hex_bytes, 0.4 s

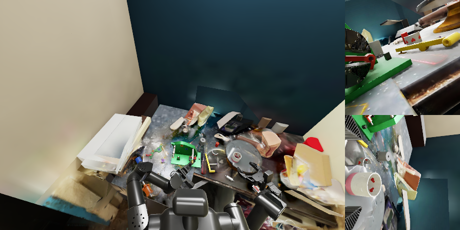R 521 986 456, -35 26 90, 93 0 37, 105. L 179 1147 561, 62 27 74, -44 90 3, 17. Camera 1192, 0 71 70, 100 0 0

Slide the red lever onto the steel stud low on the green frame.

8008008008008008000008487ED80F86C96F573D6E
